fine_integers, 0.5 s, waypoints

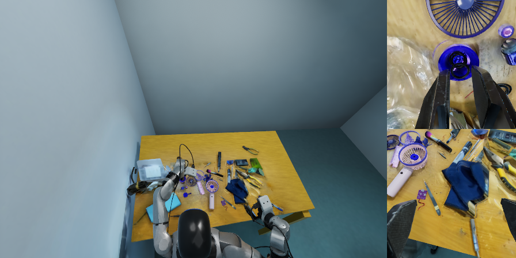R 161 -290 166, 75 29 -60, 33 -94 -4, 82. L 360 71 39, -1 1 -100, -99 13 1, 18. Camera -51 8 990, 65 -2 -76, -4 -100 -1
16051,-28952,16596,-26243,-4244,-12993,8220,36009,7131,3880,20728,-23563,-259,1794

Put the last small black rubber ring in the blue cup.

16054,-28951,16603,-26242,-4248,-12994,8220,36056,7109,3582,20708,-23604,-216,3294
